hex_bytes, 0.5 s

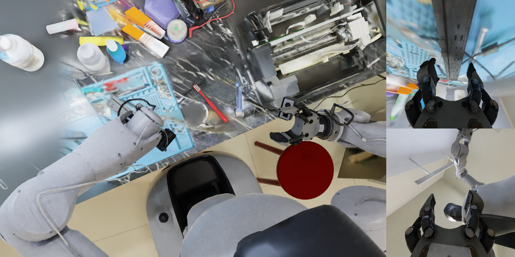R 302 779 9, -98 -20 4, -12 39 -91, 75. L -87 1019 25, -15 98 12, -64 0 -77, 69. Camera 1039, 10 99 0, 99 -10 0

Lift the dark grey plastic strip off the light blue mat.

80080080080080080062280380480E7FF7FE8016FD
